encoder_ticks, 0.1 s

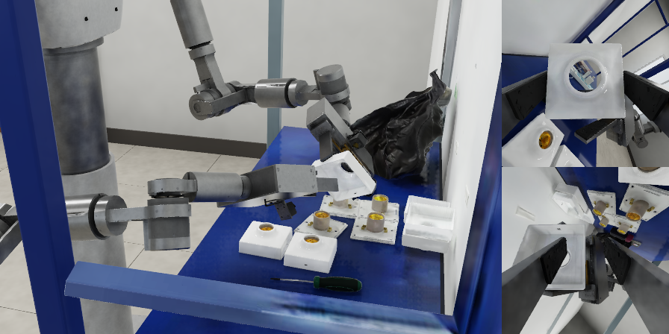R joints 105 -100 -88 -89 52 59 86, 518 -34 151, 62 74 -27, -75 44 -49, 48. L joints -110 -97 113 -80 -79 59 23, 554 -27 180, 15 -99 -7, -61 -15 77, 86. Camera 635 -953 604, -24 88 -41, 97 26 0
3243,913,1049,1040,2637,2721,3024,48,796,941,3330,1135,1146,2721,2308,86

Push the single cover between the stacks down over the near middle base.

3244,914,1047,1039,2636,2721,3027,48,774,976,3315,1100,1126,2749,2264,70
